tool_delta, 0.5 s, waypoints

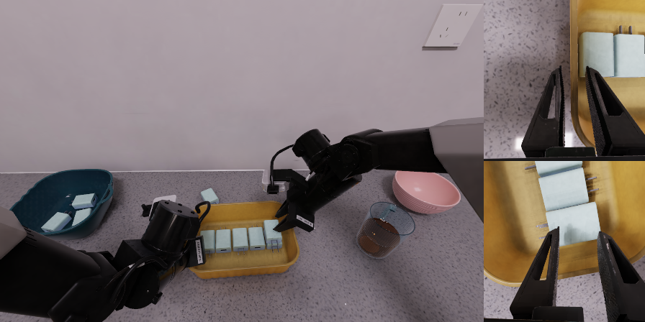R 86 410 288, -51 86 5, 16 3 99, 30. L -115 425 239, 6 73 68, 98 -16 8, 21. Camera 489, 0 64 77, 100 0 0

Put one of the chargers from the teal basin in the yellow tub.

R507494482485498524495 L546478473504498501539
